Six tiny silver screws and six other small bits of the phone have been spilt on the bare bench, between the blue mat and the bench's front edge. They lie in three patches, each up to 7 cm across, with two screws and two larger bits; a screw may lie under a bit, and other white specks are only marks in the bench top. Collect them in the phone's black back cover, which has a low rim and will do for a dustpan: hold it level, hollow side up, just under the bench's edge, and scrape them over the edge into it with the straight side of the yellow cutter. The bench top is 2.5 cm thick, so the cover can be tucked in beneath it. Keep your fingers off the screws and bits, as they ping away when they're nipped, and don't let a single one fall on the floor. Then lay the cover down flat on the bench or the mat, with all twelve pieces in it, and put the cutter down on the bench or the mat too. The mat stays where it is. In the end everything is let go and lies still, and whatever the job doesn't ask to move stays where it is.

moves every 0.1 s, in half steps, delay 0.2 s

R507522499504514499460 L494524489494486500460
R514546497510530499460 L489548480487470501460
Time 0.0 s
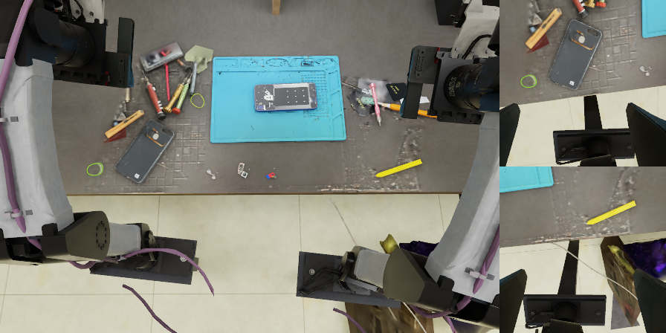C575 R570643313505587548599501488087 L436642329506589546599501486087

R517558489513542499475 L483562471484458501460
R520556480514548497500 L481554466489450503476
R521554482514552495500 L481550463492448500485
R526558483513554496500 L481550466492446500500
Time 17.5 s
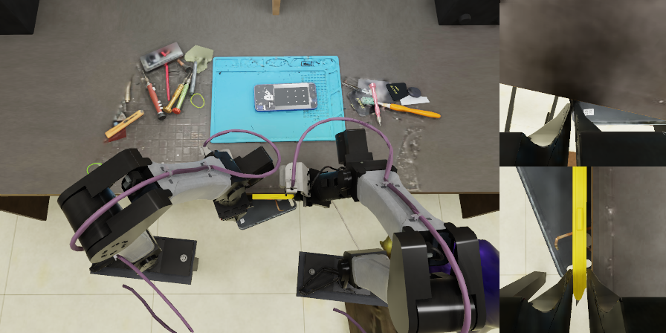C575 R520716290425566501501501600011 L487727282498600498594503533003

R507510496496500493491 L503496503
R507510496496500493491 L503496503
R509510497497502494491 L503498503
R509510497497502494491
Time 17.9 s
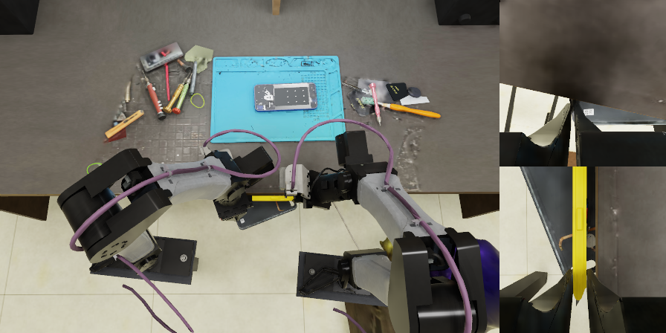C575 R520716289425566501501501600011 L487726282498600498594503533003

R509510497497502494491
R506508497
R504506499
R503504497
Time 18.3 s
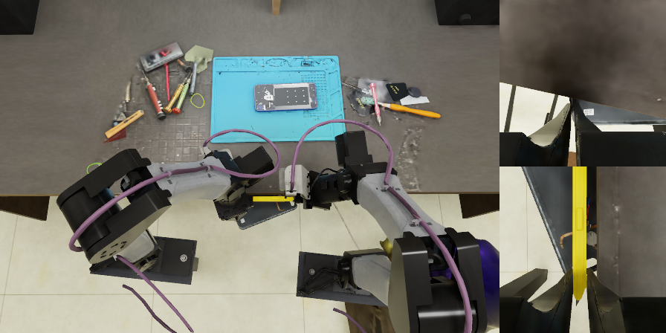C575 R521717289426568501502501600011 L487726282498600499594502533003

hold
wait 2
R496478504 L483500500
R491456506500500503491 L466500500
R480452542 L455502497
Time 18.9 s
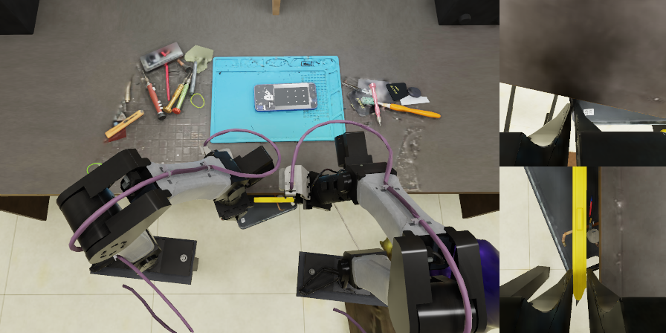C575 R521717287427568499502504600011 L488726282498600499594502534003

R466452586513498504491 L446508488497502506498
R459462598508500503491 L448510484497502506498
R469474572506500503491 L459512484496504507498
R469478569506502503491 L458512482496504507498
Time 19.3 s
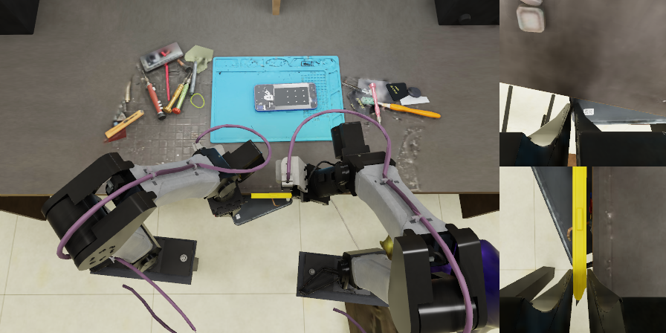C575 R518712294427568497501505600011 L483725284501600500594499535003

R465482579507500502491 L456512484496502507498
R459482596507500502491 L451512481496502507498
R458488600507500502491 L451512481496502507498
R459492598507502502491 L452512480496502507498
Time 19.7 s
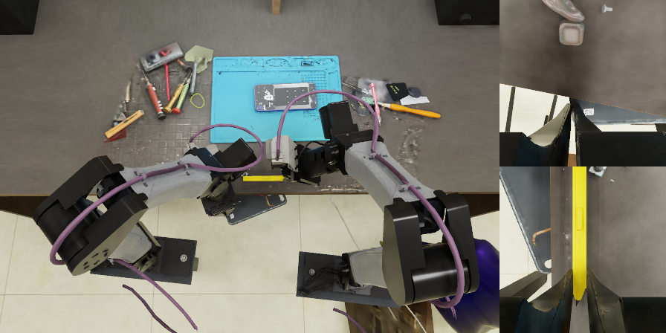C575 R513712304427568497501506600011 L480725284501600500594499534003

R458496597507502502491 L454512481496502507498
R469492569507500502491 L462512481496504507498
R471502548507500502491 L461512480496504507498
R473512535507500502491 L459512478493502507498
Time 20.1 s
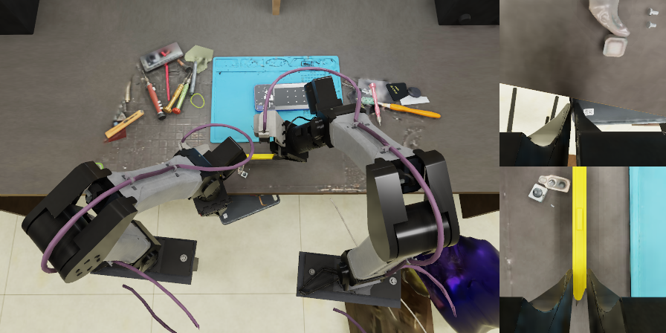C575 R508713316427568497502506600011 L476725285501600501594498534003

R476520518506500500491 L462512478493502507498
R484520501 L471512478494502506498
R490516484503500497491 L476512478494502506498
R496516467 L478512477494502508498
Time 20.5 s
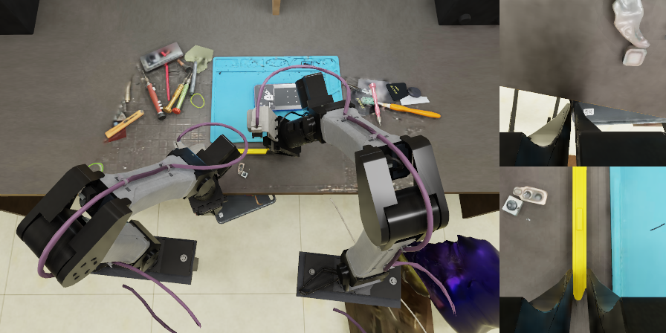C575 R504717319427568500502503600011 L474725285502600501594498534003

R498510455 L478512477494502508498
R502510445499500493491 L479512478493500507498
R502510442499500493491 L482510481494500506498
R505510445499500493491 L487506487
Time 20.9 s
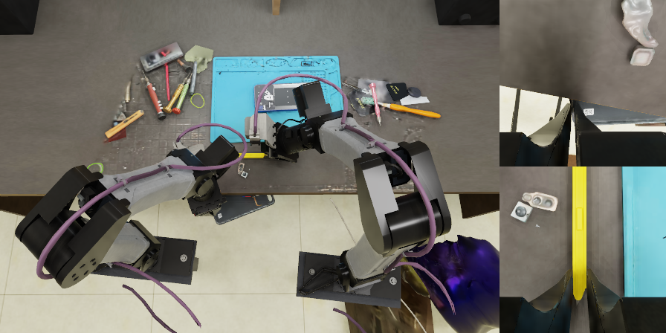C575 R503717314426567500502502600011 L473725284501600500594499533003

R505510448499502493491 L493504493
R506510449499502493491 L496502496
R506508449497502491491 L497502497
R506508452497502491491 L497502497
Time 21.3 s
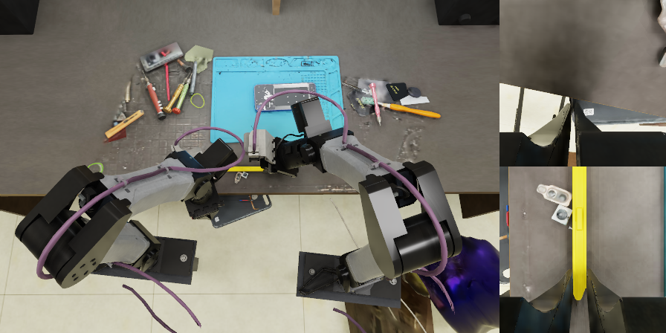C575 R503718306426567500501501600011 L472726283499600499594501533003

R506508455499502493491
R506508458500504494491
R506508458500504494491
R505508456497502494491
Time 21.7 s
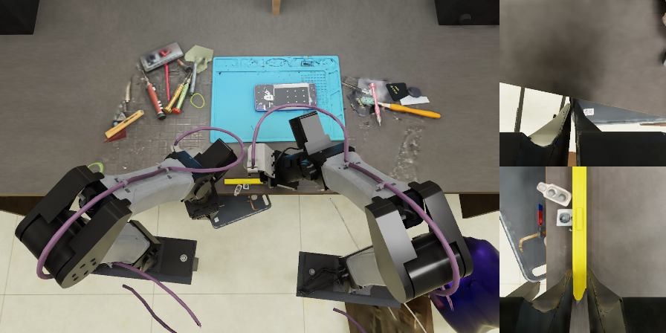C575 R503718298427568500501502600011 L471726282499600499594501533003

R505502459497502494491 L486500500
R505498465497502494491 L472500500
R500476480 L459500501
R494452497501502499491 L458496505
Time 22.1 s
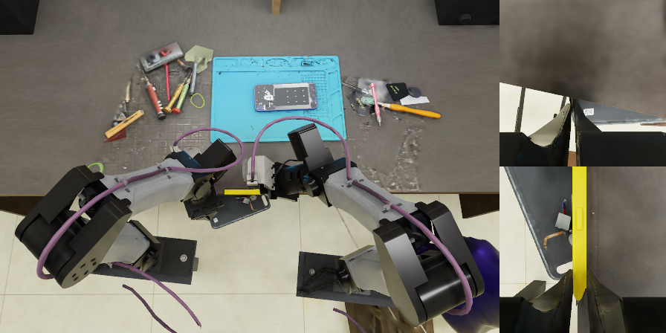C575 R503718292428569499501503600011 L469726282498600497594503534003

R474448536507502502491 L462496507504504499498
R452446577514500506491 L466496505504506499498
R449456586511500506491 L472496505504506499498
R449472583507500504491 L473498507
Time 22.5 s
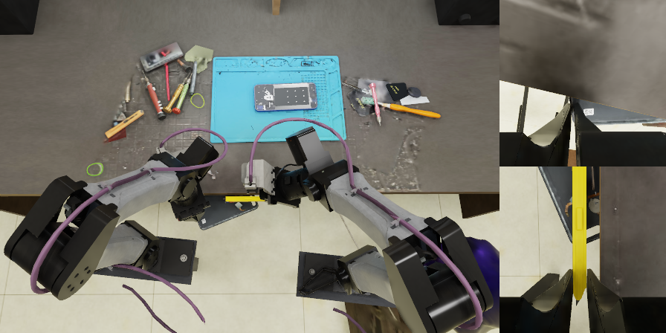C575 R502713292429570497502506600011 L462726282498600497594503535003

R445478584507500502491 L473498507
R447480580508500503491 L474498505
R447484583508500503491 L474498505
R447490586508500503491 L476498507
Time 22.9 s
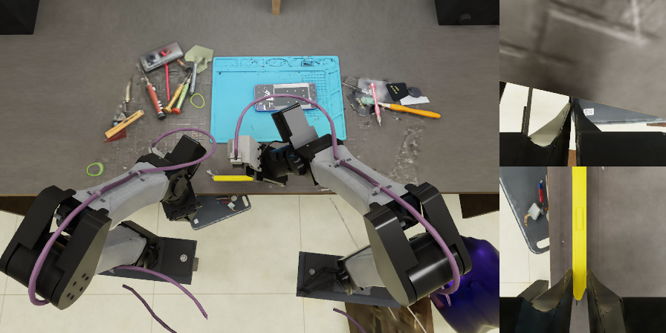C575 R495712304429571497502506600011 L457726282499600498594502534003

R447492583508500503491 L477498505
R453502560510500504491 L479498507
R457512545510498504491 L477498505
R467516518507498502491 L484498507
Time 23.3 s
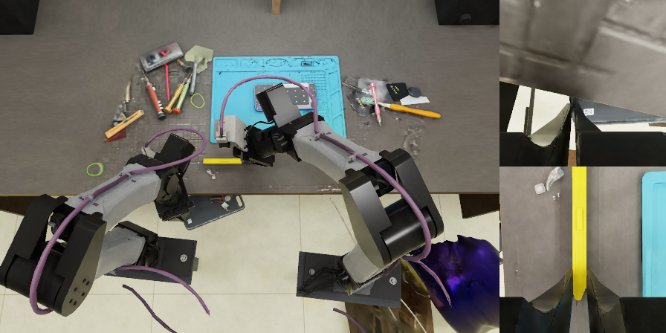C575 R489714313429571498503506600011 L454726282499600498594502534003

R477516503 L491498506
R483508488507500499491 L497498506
R495516472 L497498506
R498510460 L497498506
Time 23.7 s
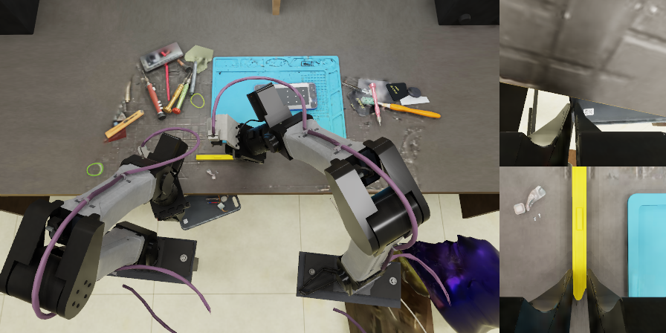C575 R485718314429570499502503600011 L453726282499600498595502533003

R504510449497502494491 L497498506
R504510443496502493491 L499498504
R505510445499502493491
R505508448499502493491
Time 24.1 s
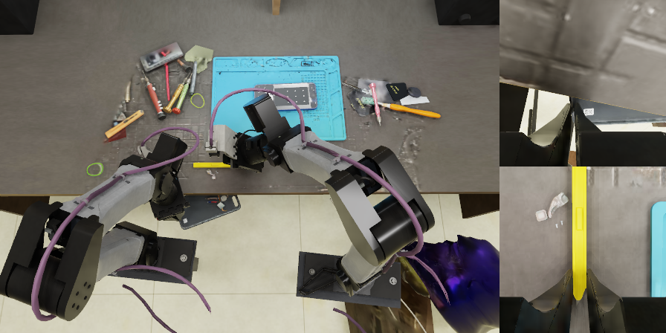C575 R484718308428570499501502600011 L452726282499600499595501533003

R506508449499504493491
R508508453499504493491
R509508455499504493491
R508508456500504494491
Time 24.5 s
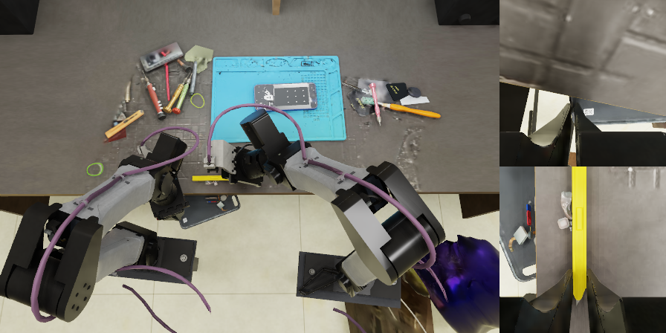C575 R484718300429570499501502600011 L452726282499600499595501533003

R506508458500504494491
R506502460499504496491
R506498463
R509478472
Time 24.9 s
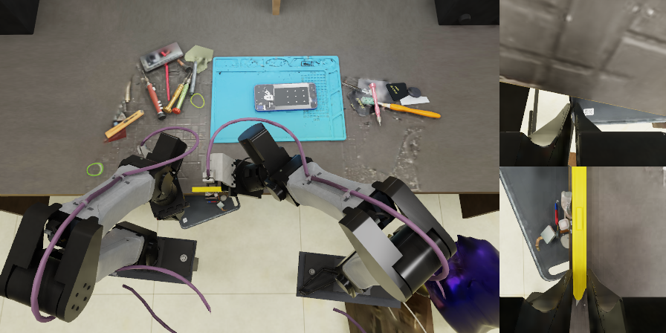C575 R484718292430571499501502600011 L452726282499600499595501533003

R509458477
R507434490
R501424499508500506491
R496426507510500507491
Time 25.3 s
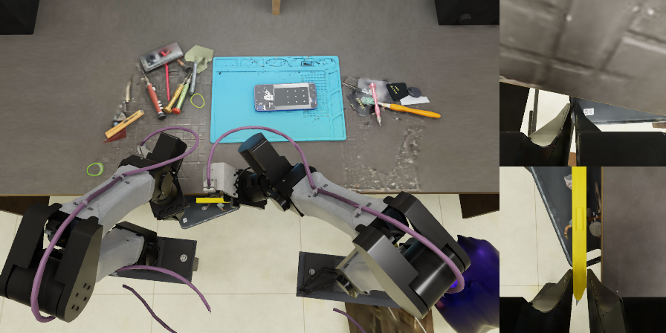C575 R488715287433574497502507600011 L452726282499600499595501533003

R490428515513500510491
R488432520513500510491
R488438520513500510491
R487444521513498510491
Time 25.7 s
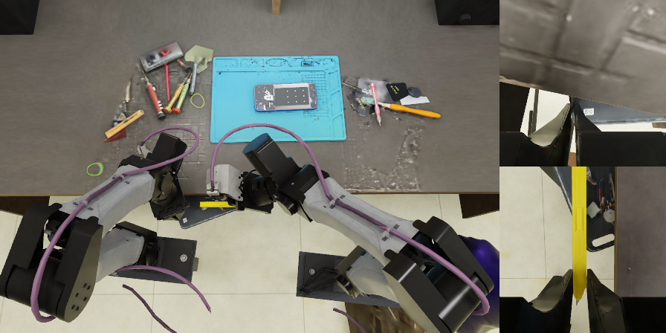C575 R490708284434575496503508600011 L452726282499600499595501533003

R488448520511498509491
R488448520511498509491
R488448522513498510491
R488446522514498512491
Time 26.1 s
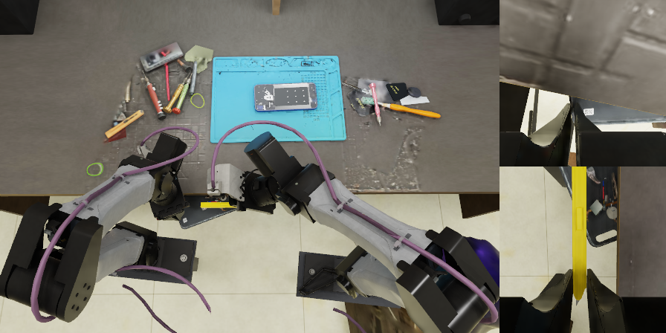C575 R491705283434575495503508600011 L452726282499600499594501533003

R488452522514498512491
R486458522513498510491
R486462522513498510491
R486464522511498509491
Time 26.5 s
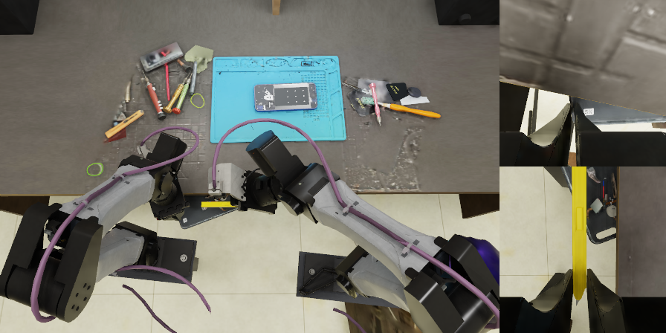C575 R492704283434575496503507600011 L452726282499600499594501533003

R486464522511498509491
R486464522511498509491
R487472518510498507491
R494484508506500506491
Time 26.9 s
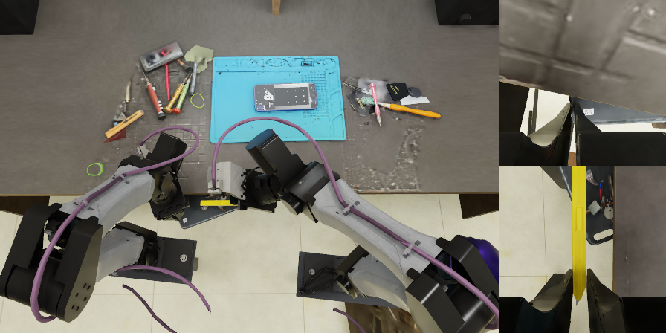C575 R490701285432574498502505600011 L452726282499600499594501533003

R497492503
R499496501
hold
hold
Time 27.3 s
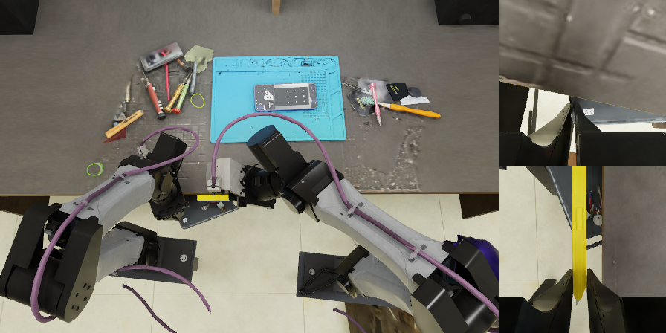C575 R490699286431572500502503600011 L452726282499600499594501533003

hold
R524504510 L523500495500510500498
R551508518 L545500489500520500498
R573514521 L562500487499526499498
R578518517500492500491 L569500491499526499498
R551518504500488500491 L554496504501516499498
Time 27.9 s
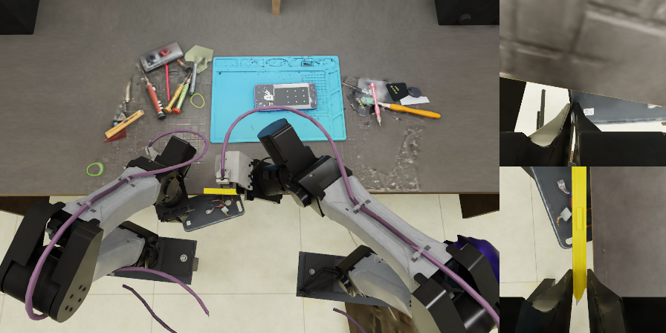C575 R497699291431572503507503600011 L456726279498600498597503523003

R549518502501486501491 L561496508504516496498
R559520504499488501491 L568496504504520496498
R545520503499492501491 L556498506503516497498
R545518509501488501491 L556486506501514496498
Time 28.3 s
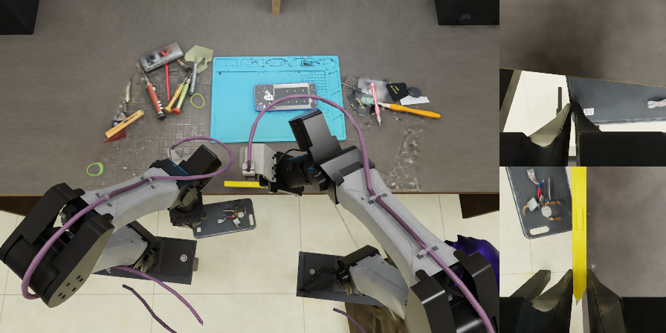C575 R508700294431573502506503600011 L464726277496600497599504510003

R555518511499490501491 L558476502501516496498
R544514510501492501491 L551478504503514494498
R542510518506488503491 L534464503501508496498
R551508518503490503491 L521448502
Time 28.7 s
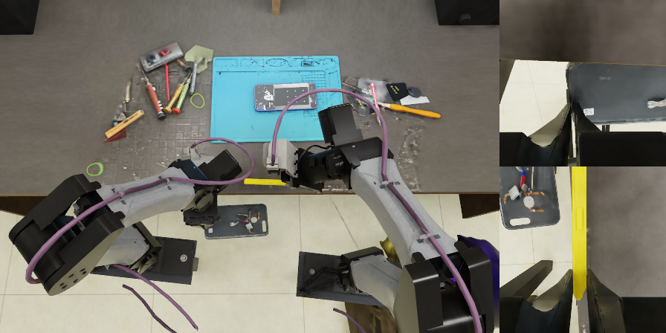C575 R518703296432573502506504600011 L471724277498600499600502501003

R565514524500490503491 L525430512503504494498
R566516525503490503491 L532422522507504490498
R566516528506488503491 L531432540507504490498
R568516526506488503491 L528444557506504492498
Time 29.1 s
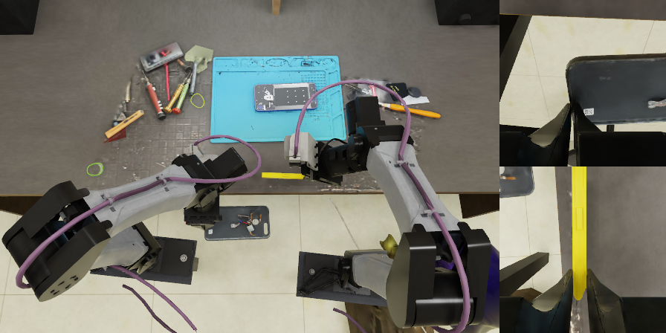C575 R528704300432573501507505600011 L471715276495600497600505501003

R565524524506488503491 L522464574504506493498
R563534522506488503491 L516482582501508496498
R546548513501488501491 L509496584499510499498
R532558505500490500491 L510498585500510497498
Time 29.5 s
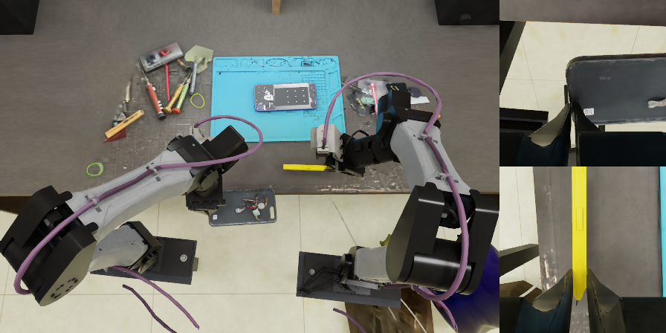C575 R540707306431572502506503600011 L473708286498600499600502504003

R516560496499490499491 L513498588501510496498
R507556490497494497491 L514500586503510497498
R500544477492496500491 L515500567503510497498
R496534467487496501491 L513508557503510497498
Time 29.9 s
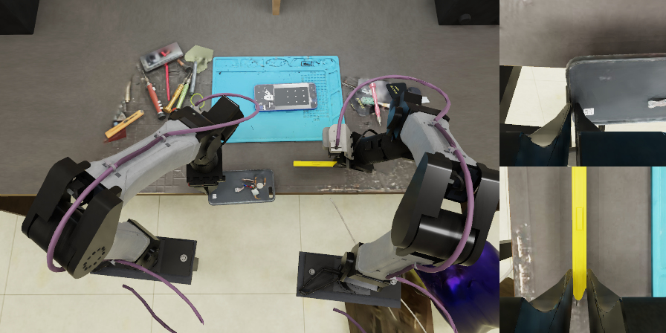C575 R545714310430572504503497600011 L473709298497600497600503503003

R496526467487498501491 L512514552504508496498
R495524469489498500491 L512518552503508497498
R496522470487498498491 L512514544503506497498
R496520470486498500491 L512516536503506497498
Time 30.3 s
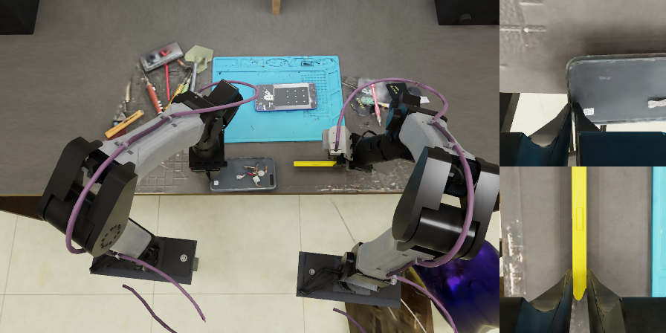C575 R545715310430572503502497600011 L474711304497600497600503502003

R497516477490498498491 L511516528503506497498
R496512482492498500491 L510518521503504497498
R497506489 L510518519
R499502496 L507522516
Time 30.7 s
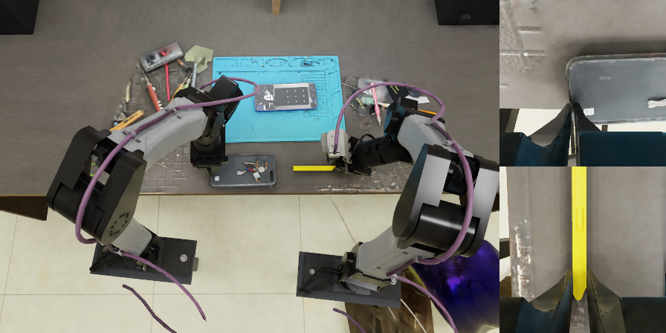C575 R545717307431572500502501600011 L474713307497600498600503500003

R499502496 L504524510
L501522507
L500518503
L499514501
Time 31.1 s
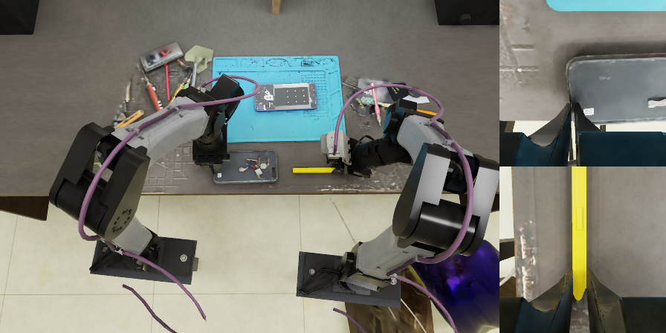C575 R544718307430572500502502600011 L475714309499600500600501501003

L499514501
L499514501
L499512499
L499508496
